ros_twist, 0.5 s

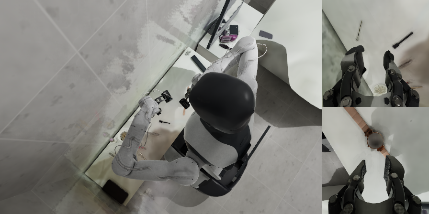R 209 -170 33, 3 17 -99, 99 -17 0, 36. L 330 41 123, -3 -27 -96, -95 32 -6, 36. Camera 144 247 1383, 13 -17 -98, -78 -62 0

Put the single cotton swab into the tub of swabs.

right_twist: {linear: {x: 0.024, y: -0.058, z: 0.035}, angular: {x: 0.00, y: -0.01, z: -0.37}}
right_gripper: {position: 0.052}
left_twist: {linear: {x: 0.033, y: -0.041, z: -0.038}, angular: {x: 0.21, y: -0.06, z: -0.31}}
left_gripper: {position: 0.022}
